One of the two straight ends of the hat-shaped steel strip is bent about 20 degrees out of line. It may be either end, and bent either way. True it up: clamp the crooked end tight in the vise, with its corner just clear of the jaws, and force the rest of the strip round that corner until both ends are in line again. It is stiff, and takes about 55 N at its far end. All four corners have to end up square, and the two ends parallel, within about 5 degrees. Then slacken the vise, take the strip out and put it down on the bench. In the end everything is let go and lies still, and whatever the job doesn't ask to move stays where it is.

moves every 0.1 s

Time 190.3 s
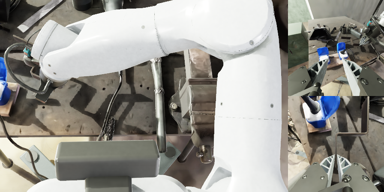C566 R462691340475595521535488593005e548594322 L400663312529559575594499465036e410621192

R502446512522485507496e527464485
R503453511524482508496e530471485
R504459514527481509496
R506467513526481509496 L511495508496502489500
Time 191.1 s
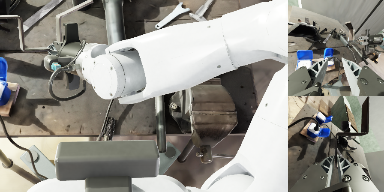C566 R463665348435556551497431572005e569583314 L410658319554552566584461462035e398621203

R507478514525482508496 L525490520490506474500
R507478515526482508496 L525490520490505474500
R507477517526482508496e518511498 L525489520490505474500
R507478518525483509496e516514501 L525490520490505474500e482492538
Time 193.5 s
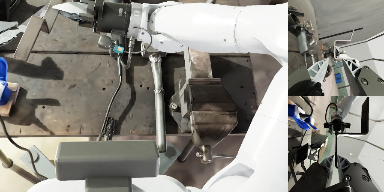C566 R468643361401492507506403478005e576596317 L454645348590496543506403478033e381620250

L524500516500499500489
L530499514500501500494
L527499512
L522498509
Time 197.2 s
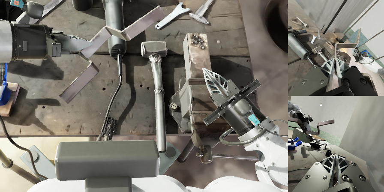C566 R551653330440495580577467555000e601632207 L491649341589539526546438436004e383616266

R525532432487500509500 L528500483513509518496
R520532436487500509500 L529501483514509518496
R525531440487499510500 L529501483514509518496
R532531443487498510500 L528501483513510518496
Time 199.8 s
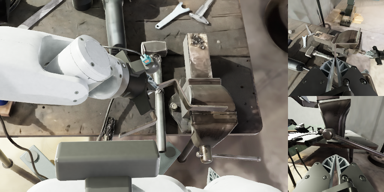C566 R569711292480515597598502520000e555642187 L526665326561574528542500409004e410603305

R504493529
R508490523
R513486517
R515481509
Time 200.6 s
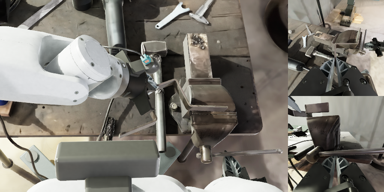C566 R576697300480515597598501520000e558638186 L526665326561574528542500409004e410603305

R480455501e478471491
R465464501e468475493
R458475500
R457495499
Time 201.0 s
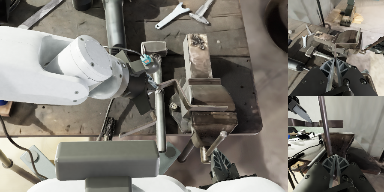C566 R562686299479515597598500521000e548629184 L526665326561574528542500409004e410603305

R460508499
R470523500
R480532501
R495539501e510527505
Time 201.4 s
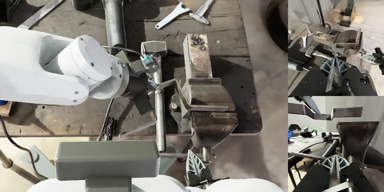C566 R551696299480514597598500521000e541634186 L526665326561574528542500409004e410603305

R507540501e520530506
R521534501
R533524503
R540509503
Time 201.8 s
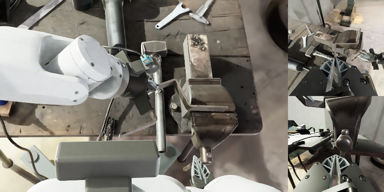C566 R558708298479514597598502520000e549643188 L526665326561574528542500409004e410603305

R543497503
R539480503
R533468503
R516458503
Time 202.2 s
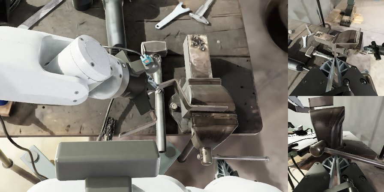C566 R573702299480515597598502520000e558639187 L526665326561574528542500409004e410603305

R502454502
R484457502
R472461502
R461476501
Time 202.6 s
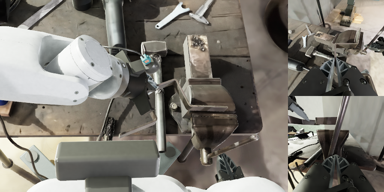C566 R569689298480515597598501520000e555629184 L526665326561574528542500409004e410603305

R457490500
R462508499
R468521499
R482533500
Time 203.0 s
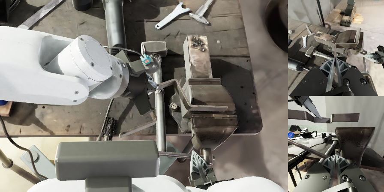C566 R552693297479514597598500522000e544630184 L526665326561574528542500409004e410603305

R494539501
R511538502
R522535502e524530507
R534521503e532521506
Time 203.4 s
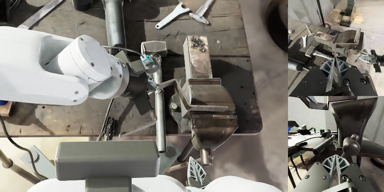C566 R557707297480514597598502520000e548641187 L526665326561574528542500409004e410603305

R541511503
R542493503
R541480503
R528466503
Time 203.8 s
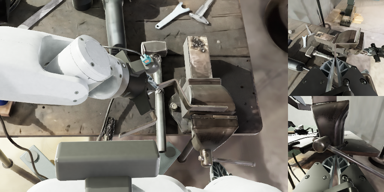C566 R572705297479515597598502520000e558640187 L526665326561574528542500409004e410603305

R517457503
R498454503
R485455502
R470464502
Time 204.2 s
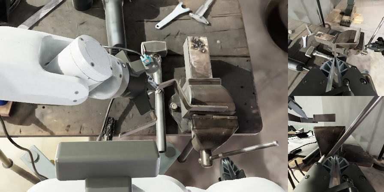C566 R570690297480516597598501520000e556629184 L526665326561574528542500409004e410603305

R461475501
R459494500
R460508500
R471518500
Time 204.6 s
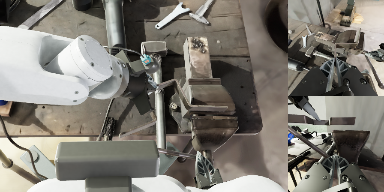C566 R555689297478515596598500522000e546626184 L526665326561574528542500409004e410603305

R483524501
R493523501
R497520501
R500508487
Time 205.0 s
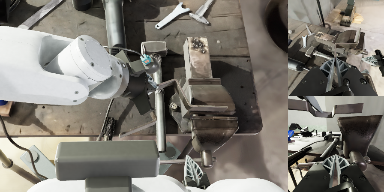C566 R551698295479514597598501521000e543632185 L526665326561574528542500409004e410603305

R501499473e506479496
R505510474e509489497
R506524483
R516527497
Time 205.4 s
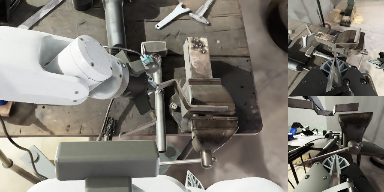C566 R552702287480514597598501520000e545630184 L526665326561574528542500409004e410603305

R525525504
R517514505
R505504503
R501499502e496502501
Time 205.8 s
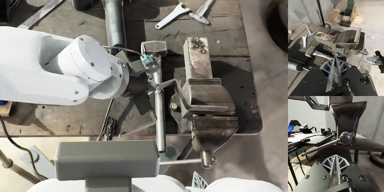C566 R558709288479514597598501521000e550637185 L526665326561574528542500409004e410603305

R501499502
R502499502
hold
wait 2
R501499501500499499500 L502507498500498499496
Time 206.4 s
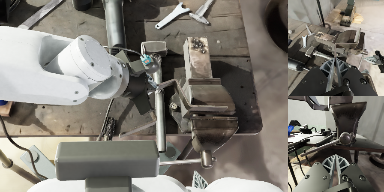C566 R558708288479514597598501521000e550637186 L526665326561574528542500409004e410603305

R502499502 L504514496501496498496
R500499513 L503519492
R497499522 L501519493
R489492522 L500517497
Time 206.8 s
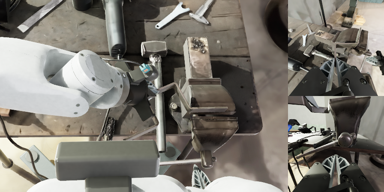C566 R558708294479515597598500521000e549639186 L527671326562572532545501411005e411607307

R483487517e483502501 L499518497
R481473509e480485497 L499514499
R482461503 L500509500
R494454502 L501505501
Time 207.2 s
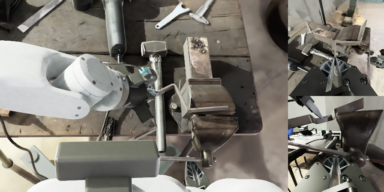C566 R552700296479516597598500521000e543635185 L527675326562572531545500411005e411609307

R508454503 L501503501
R524462504 L501502500
R532471504e531483497 L500502500
R537491503e536497499 L500502499
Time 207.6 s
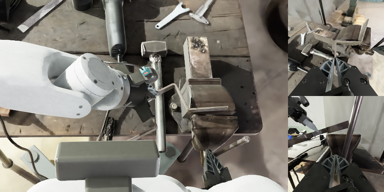C566 R562686297480514597598501520000e550626184 L527675327562572531545500411005e412609308

R538506502 L500502499
R533522502 L500502499
R525532503
R510539503
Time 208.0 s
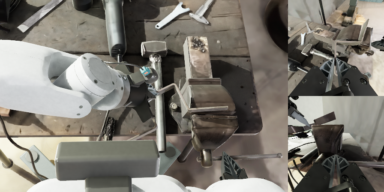C566 R574695298479514597598500521000e560633185 L528675327562572531545500411005e412609308

R498541502
R482536501
R472530501
R463515500
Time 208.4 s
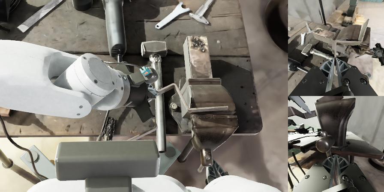C566 R566708298479514597598499521000e557642187 L528675327562572531545500411005e412609308

R458503499
R459485499
R465472500
R479462501
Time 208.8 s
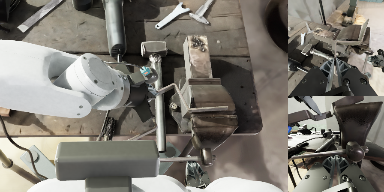C566 R553703298479515597598500521000e547637186 L528675327562572531545500411005e412609308

R491456501
R508456502
R521457504
R532471505
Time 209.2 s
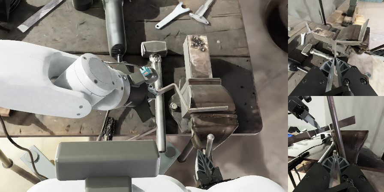C566 R557687298480514597598501520000e549627184 L528675327562572531545500411005e412609308

R537485504
R540505502
R542517502
R532534503
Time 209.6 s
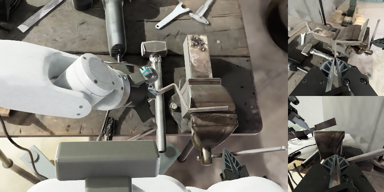C566 R573690299480514597598500521000e560630185 L528675327562572531545500411005e412609308

R521545503
R500552502
R483553502
R463541501
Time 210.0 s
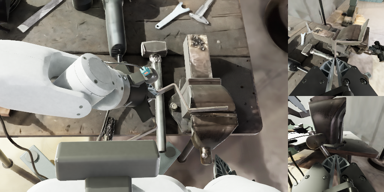C566 R571710299478515597598499522000e561644189 L528675327562572531545500411005e412609308

R450528500
R443506499e453504499
R444490499e452490496
R457471500
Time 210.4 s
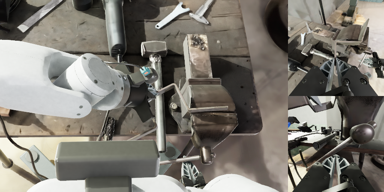C566 R550711299478515597598499522000e546644188 L528675327562572531545500411005e412609308

R468462499
R482457500
R491457500e501462491
R501458500e512463491
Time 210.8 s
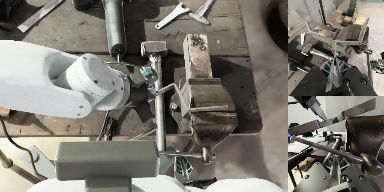C566 R544698299480515597598500520000e540633185 L528675327561573531545500411005e412609308

R506459500
R514464501
R518469502
R510483501
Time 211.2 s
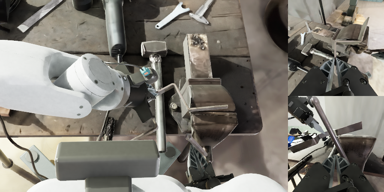C566 R550683299479514597598500521000e546621183 L527676327561573531545500411005e412609308

R502493501
R499499500
hold
hold
R500502490 L500497500
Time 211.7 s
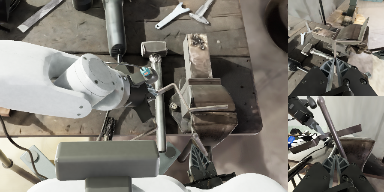C566 R550682299479514597598500521000e547620183 L527676327561573531545500411004e412609308

R500506481 L500494501
R506509476 L499492500499500503496
R513505477 L500491500497500506496
R531502488 L501490500497500507496
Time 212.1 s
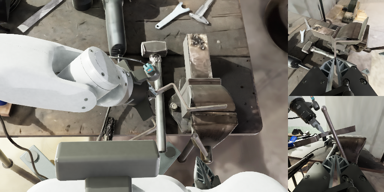C566 R555683292480513597598500520000e549616183 L526674326556578528545500411005e414606309

R545500498 L501490499497500507496
R530502512499497499500 L501490499497500507496
R512507522499497499500e514525501 L501489502497500507496
R496502523e498524500 L501489503497500507496
